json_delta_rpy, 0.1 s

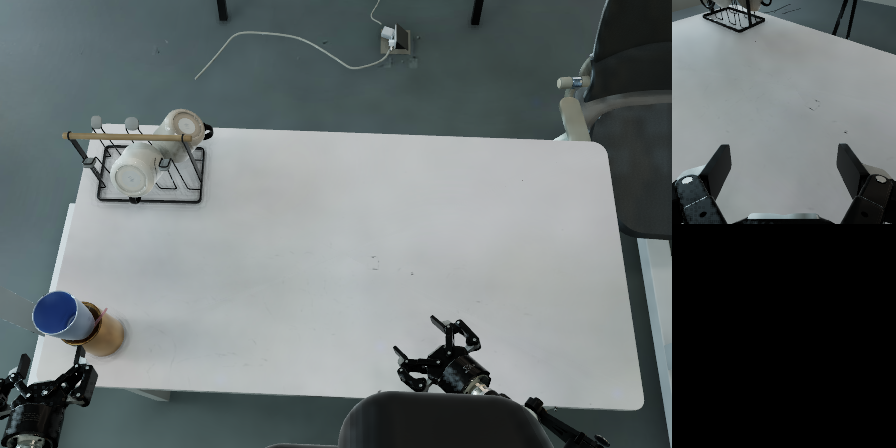R 300 -79 126, 66 56 -50, 65 -76 0, 87. L 222 524 237, 89 17 -42, -19 98 -1, 87. Camera 72 55 1209, 38 2 -93, 4 -100 0

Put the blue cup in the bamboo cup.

{"right": {"grip": 1.00}, "left": {"position": {"x": 0.8, "y": 0.5, "z": 0.4}, "rotation": {"roll": -0.1, "pitch": -0.1, "yaw": 0.2}, "grip": 1.00}}
